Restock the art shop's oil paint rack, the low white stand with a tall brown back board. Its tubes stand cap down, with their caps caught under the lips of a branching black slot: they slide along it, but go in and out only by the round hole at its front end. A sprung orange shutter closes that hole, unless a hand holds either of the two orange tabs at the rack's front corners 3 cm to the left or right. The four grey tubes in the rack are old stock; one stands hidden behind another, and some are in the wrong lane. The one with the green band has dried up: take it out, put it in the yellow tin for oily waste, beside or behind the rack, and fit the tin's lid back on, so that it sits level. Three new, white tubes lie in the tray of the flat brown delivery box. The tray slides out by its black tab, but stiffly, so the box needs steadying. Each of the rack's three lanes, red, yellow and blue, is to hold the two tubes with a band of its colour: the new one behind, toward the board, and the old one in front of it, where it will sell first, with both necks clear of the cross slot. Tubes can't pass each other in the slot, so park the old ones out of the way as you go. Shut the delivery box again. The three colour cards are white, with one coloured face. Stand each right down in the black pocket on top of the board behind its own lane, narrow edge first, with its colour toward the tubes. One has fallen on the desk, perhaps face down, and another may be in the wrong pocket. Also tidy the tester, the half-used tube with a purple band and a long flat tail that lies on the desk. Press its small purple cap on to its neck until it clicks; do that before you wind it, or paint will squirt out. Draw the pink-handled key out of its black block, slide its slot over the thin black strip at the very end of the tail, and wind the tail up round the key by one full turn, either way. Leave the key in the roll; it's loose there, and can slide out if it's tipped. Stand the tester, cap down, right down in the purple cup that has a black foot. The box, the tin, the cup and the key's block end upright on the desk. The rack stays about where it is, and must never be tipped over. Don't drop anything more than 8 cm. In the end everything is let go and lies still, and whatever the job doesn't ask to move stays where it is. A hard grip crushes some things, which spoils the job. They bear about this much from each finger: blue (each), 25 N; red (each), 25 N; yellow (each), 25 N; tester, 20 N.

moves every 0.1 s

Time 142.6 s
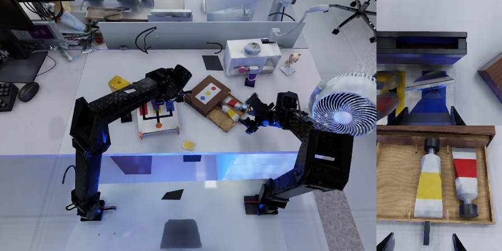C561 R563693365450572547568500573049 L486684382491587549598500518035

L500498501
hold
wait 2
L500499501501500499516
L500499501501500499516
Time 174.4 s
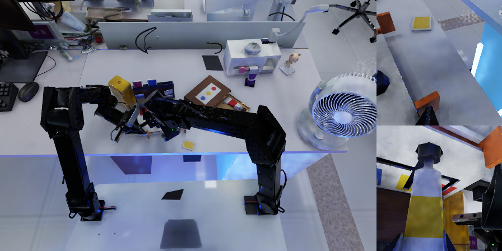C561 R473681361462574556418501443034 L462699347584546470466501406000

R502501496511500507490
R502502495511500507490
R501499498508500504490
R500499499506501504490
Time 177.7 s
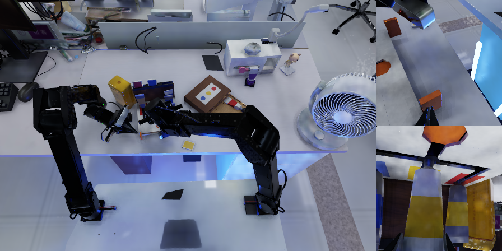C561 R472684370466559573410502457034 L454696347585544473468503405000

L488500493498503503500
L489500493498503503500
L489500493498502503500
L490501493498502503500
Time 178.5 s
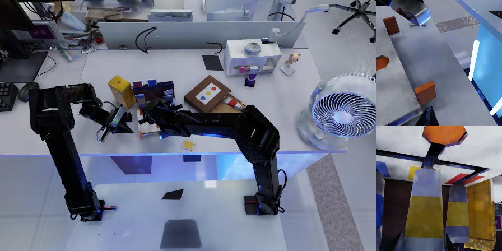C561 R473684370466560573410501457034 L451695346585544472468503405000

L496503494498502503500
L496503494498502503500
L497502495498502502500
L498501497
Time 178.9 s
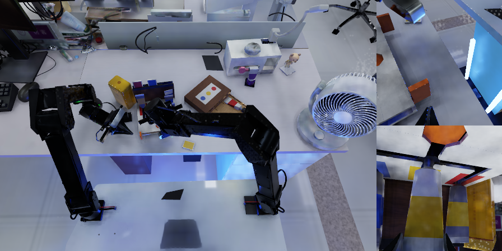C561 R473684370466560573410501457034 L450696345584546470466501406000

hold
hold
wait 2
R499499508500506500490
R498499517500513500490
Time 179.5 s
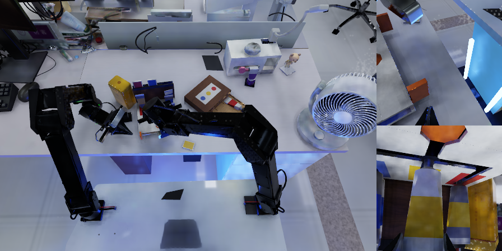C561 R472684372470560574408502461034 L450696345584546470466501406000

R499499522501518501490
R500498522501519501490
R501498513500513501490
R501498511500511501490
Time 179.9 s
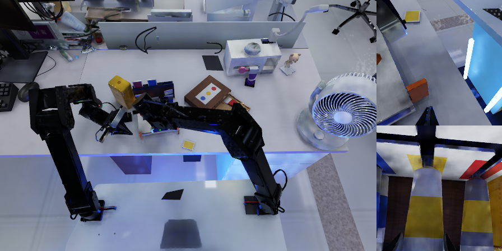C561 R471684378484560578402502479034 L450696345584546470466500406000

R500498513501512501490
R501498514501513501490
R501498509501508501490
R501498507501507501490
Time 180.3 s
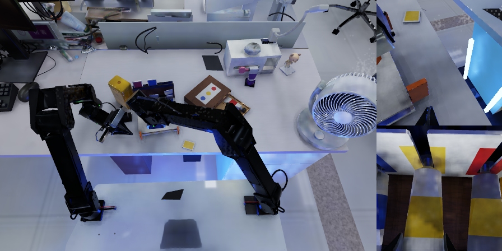C561 R470684382493560579401502490034 L450696345584546470466500406000

R501498509501507501490
R501498510501508501490
R501498510501508501490
R501498510501509501490
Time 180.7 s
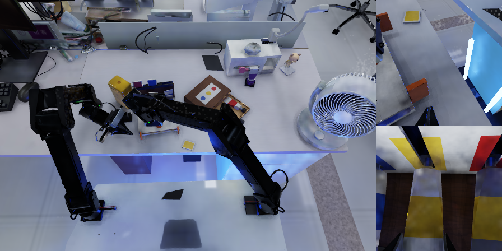C561 R470684384500560580400503498034 L450696345584546470466500406000

R501498507501506501490
R502498504501504502490
R501498503
R501498503
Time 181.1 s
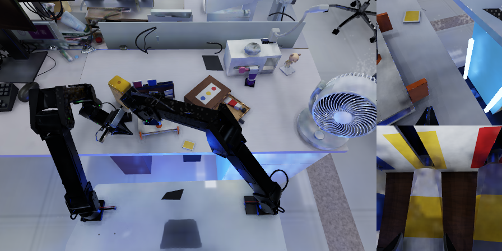C561 R470684385503561580400502502034 L450696345584546470466500406000

R501498503
R501498503
R501498502
R501498502
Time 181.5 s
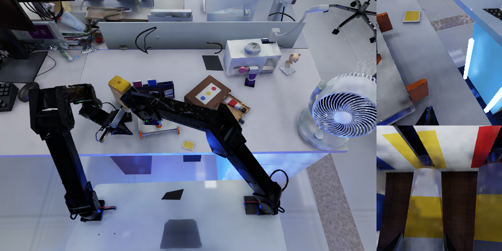C561 R470684385503561580400502502034 L450696345584546470466500406000

R501498502
R501498502
R501498501
R500498501
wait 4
R501499501501500499516 L500500500500500500540
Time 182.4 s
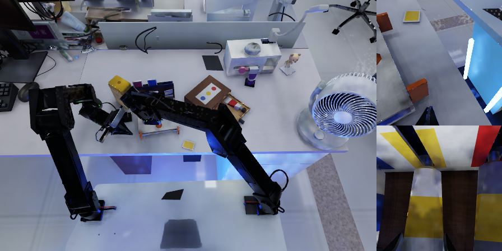C561 R470684386503560580400501503036 L450696345584546470466500406005

R501499500501500499516 L500500500500500500540
R500501499499499499511 L500500500500500500539
R500510494495497498500 L500500500500500500519
R499510494495497498500 L500500500500500500506
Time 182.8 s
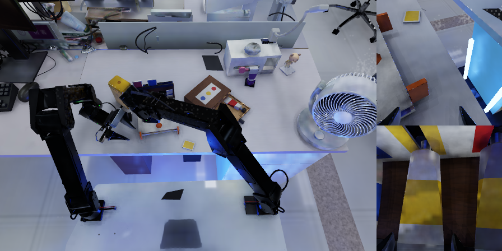C561 R470682387504557582400500505049 L450696345584546470466500406049

R500508496496498499500
R500505497
R500503498
R500492486
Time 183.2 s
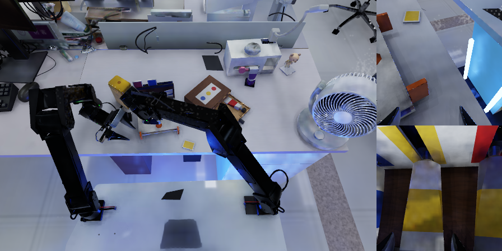C561 R470683385503560580400501503049 L450696345584546470466500406049

R499481474
R513473476497512509500 L502498503500492500500
R530472486495524517500 L503496507499484501500
R548482497492532522500 L505491517500471501500
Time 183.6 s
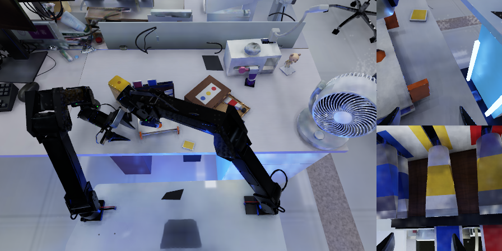C561 R476674378508564576403489520049 L450695345586547480478499403049

R554491501491534524500 L507489524500462501500
R554500500491534525500 L508487529499457501500
R554505499491534525500 L508485533498456500500
R554511498490534525500 L508482535499455499500
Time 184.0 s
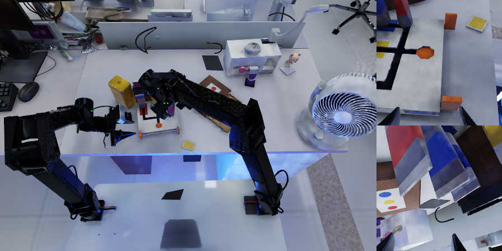C561 R497672380518577561427468561049 L453692351583551523529496404049

R556515500490534525500 L507481536499455499500
R556519500491534525500 L505480538499455500500
R555521501492534525500 L504479537500454499500
R552522502492534526500 L503479534500454499500
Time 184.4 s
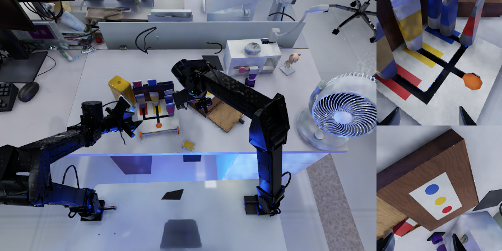C561 R521679382517589542472463589049 L456688361558556560574496433049

R551522503493533526500 L502478532501454499500
R549523503493533526500 L500479530501454499500
R548523503493533526500 L499478529502453499500
R546521503492533526500 L499480526502453499500
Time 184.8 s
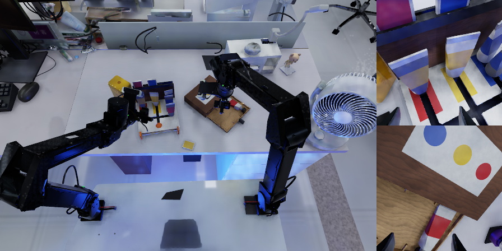C561 R543688383504596527523473593049 L458683371517559579598499480049

R544519503492532526500 L497483522501453500500
R537515503493530525500 L494490522502464500500
R531512502494528523500 L492498522502475499500
R518508502495520517500 L492505523503487498500
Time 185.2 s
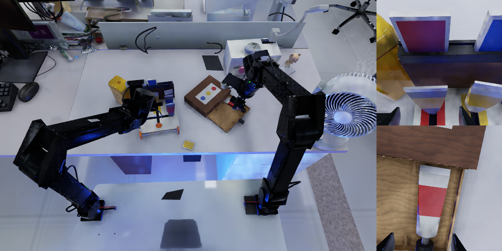C561 R559692385487597521562492578049 L457683378484561578598502518049

R509506501496513512500 L495506523504494498500
R500505500498506507500 L497499517505497498500
R498503500499502504500 L502492511505499498500
R497503500 L503490507505499498500
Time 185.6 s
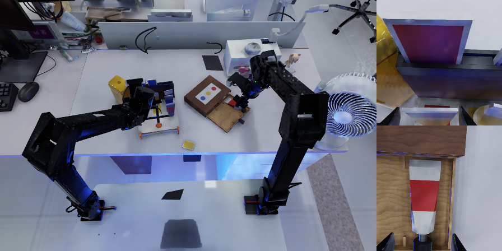C561 R561693385482596520568498573049 L456686382481561577598502522049

R497502500 L502491506504499498500
R497503500 L502492505504499498500
R497503500 L502492505504499498500
R498502500 L501494504503499498500
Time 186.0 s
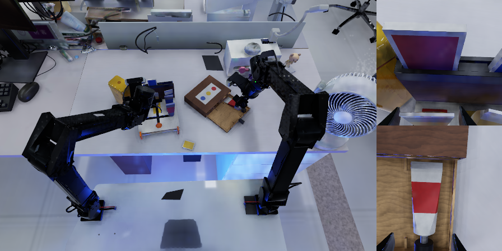C561 R561693385481596520568498573049 L456685383482559579598501522049

R499502500 L500495503
L500497502
hold
hold
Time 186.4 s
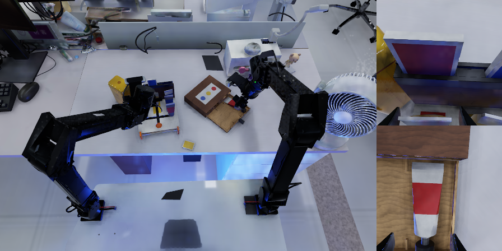C561 R560694385481596519568499573049 L456684383482558579597500522049

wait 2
L499500500500500500492
L499500500500500500492
L500500500500500500484
L501500499500500500484
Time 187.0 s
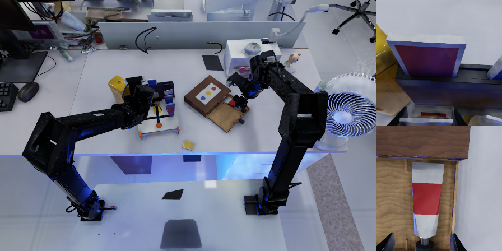C561 R560694385480596519568499573049 L456684384482558579597499523036

L501500499500500500484
L500500500500500501484
L500500500500500501492
L500500500500500500492
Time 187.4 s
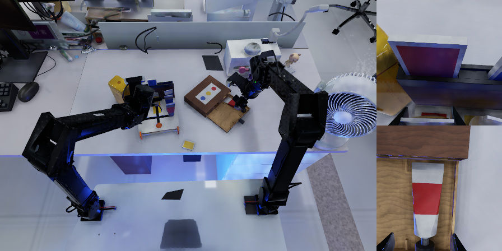C561 R560694385480596519568499573049 L456684384482558579597500523035

L501500491500504500492
L503500483500507500490
L503500479500510501490
L504500479500511501490
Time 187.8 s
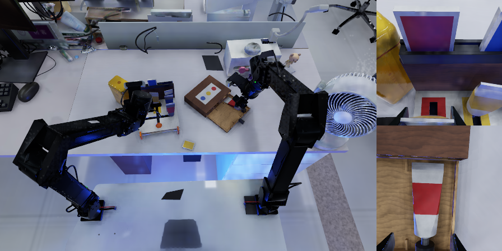C561 R560694385480596519568499573049 L457684377489558581599499515035

L505499479500511501490
L505499479500511501490
L504500478500511501490
L504500478499511501490
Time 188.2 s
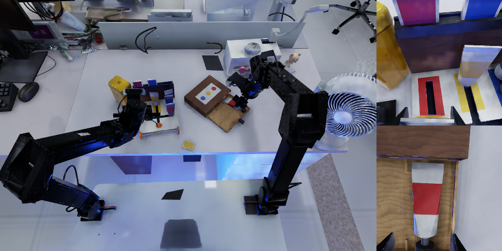C561 R560694385480596519568499573049 L459683370498558581600499503035

L503500487499507501490
L502500495500503501490
L508500500
L514500502
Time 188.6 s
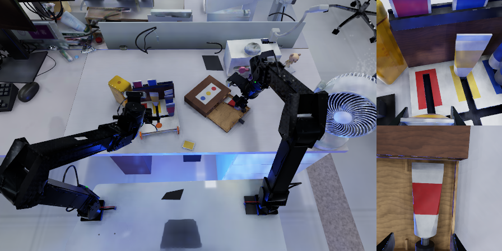C561 R560694385480596519568499573049 L460683367501558581600501498035

L519500503
L518499504
L517499504
L517499504
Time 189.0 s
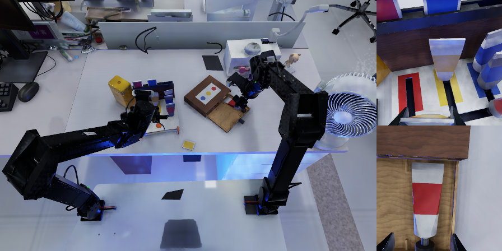C561 R560694385480596519568499573049 L466683368502558581600501497035

L518499504
L518499504
L511500503
L504499501
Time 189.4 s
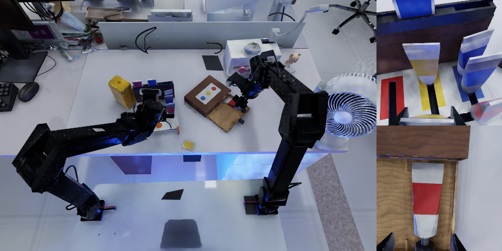C561 R560694385480596519568499573049 L472683370502558581600501497035

L500499507
L500500514
L500499518
L498498517
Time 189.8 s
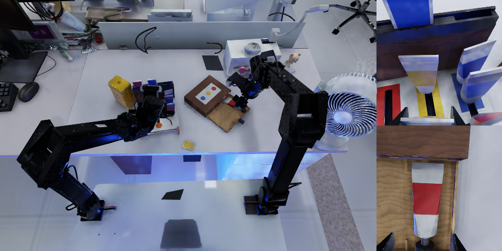C561 R560694385480596519568499573049 L473683374503559581600500497035

L498499513
L499499508
L499499507
L499499508
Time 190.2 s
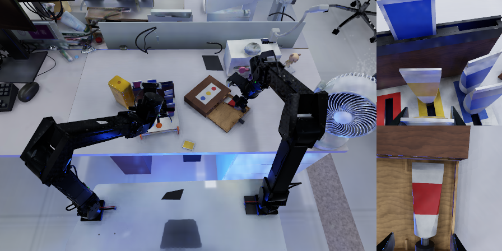C561 R560694385480596519568499573049 L472683377502559581600500497035

L499499510
L499499510
L500499508
L500499505
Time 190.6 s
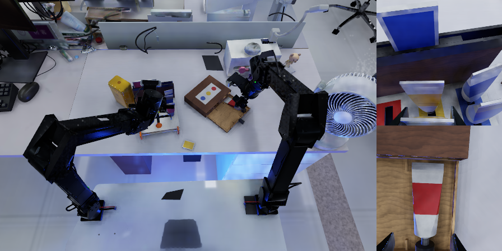C561 R560694385480596519568499573049 L472683380502559581600500498035

L500500503
L500500502
L500499502
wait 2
R500500500500500500494 L501500501500500499516
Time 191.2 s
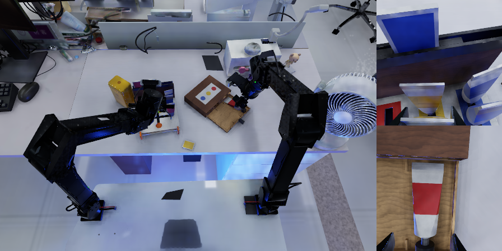C561 R560694385480596519568499573048 L472683380502559581600500497037

R500500500500500500494 L501499501500500499516
L501500500500500499511
hold
hold
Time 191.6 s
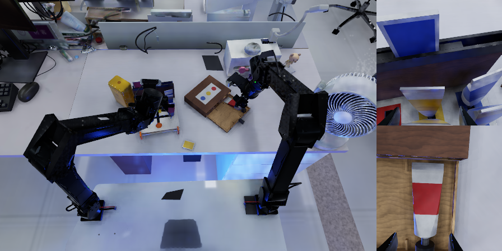C561 R560694385480596519568499573044 L472683381502558581600500498050

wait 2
L500497492
L499493487
L499490486
L498493492
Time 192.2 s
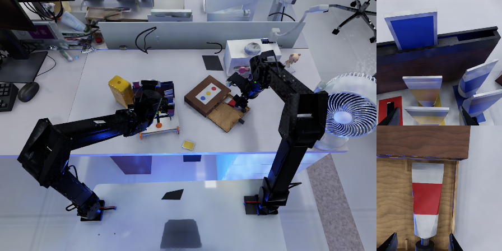C561 R560694385480596519568499573044 L472681377503558581600499497050

L497496493
L497496493
L497494492
L497494493
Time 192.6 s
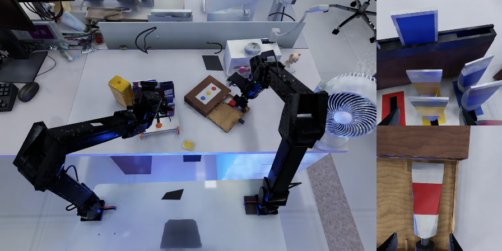C561 R560694385480596519568499573044 L472679375503558581600499497050

L497495493
L498495493
L498497494
L497498496
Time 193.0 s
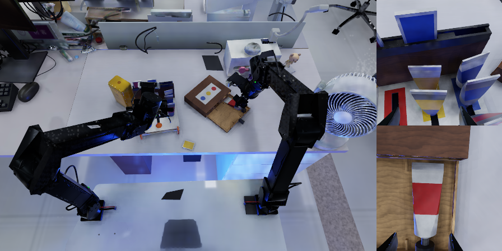C561 R560694385480596519568499573044 L472678373503558581600499497050

L497499498
L498499499
L498499499
L498498499
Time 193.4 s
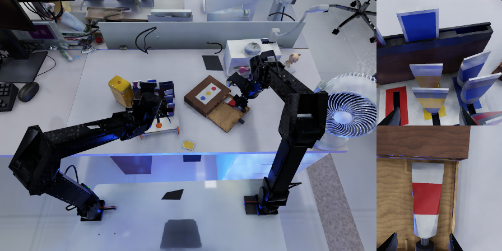C561 R560694385480596519568499573044 L472678372503558581600499497050

L498499500
L499499500
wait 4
R498508502
R497515503
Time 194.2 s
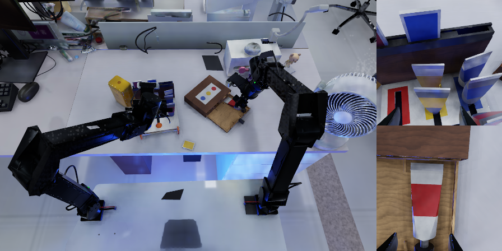C561 R560696385480596519568499573044 L471678372502558581600499498050

R498514502
R497511503
R497509504
R497510503
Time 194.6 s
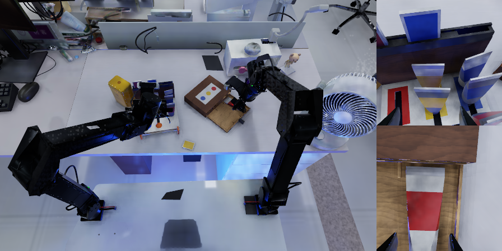C561 R560700385480596519568500573044 L471678372502558581600499498050

R498506502
R498505502
R498506502
R498507502
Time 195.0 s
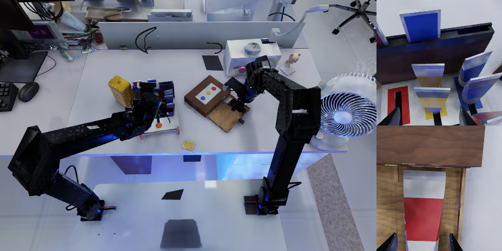C561 R559703386480596519568500573044 L471678372502558581600499498050

R498507502
R499505502
R499502501
hold
